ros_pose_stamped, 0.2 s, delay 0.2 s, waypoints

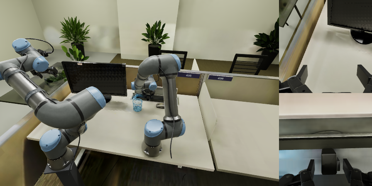R 608 -400 6, 16 -6 -99, -32 -95 0, 54. L 377 369 429, 49 0 -87, 0 -100 -1, 88. Camera -603 -123 921, 81 -12 -57, -15 -99 0
right_pose: {position: {x: 0.6083, y: -0.4003, z: 0.0064}, orientation: {x: 0.983, y: -0.164, z: 0.084, w: 0.015}}
right_gripper: {position: 0.0536}
left_pose: {position: {x: 0.3773, y: 0.3688, z: 0.4294}, orientation: {x: -0.968, y: 0.003, z: -0.252, w: 0.003}}
left_gripper: {position: 0.0876}

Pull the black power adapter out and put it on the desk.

right_pose: {position: {x: 0.6075, y: -0.4002, z: 0.0007}, orientation: {x: 0.983, y: -0.161, z: 0.085, w: 0.014}}
right_gripper: {position: 0.0498}
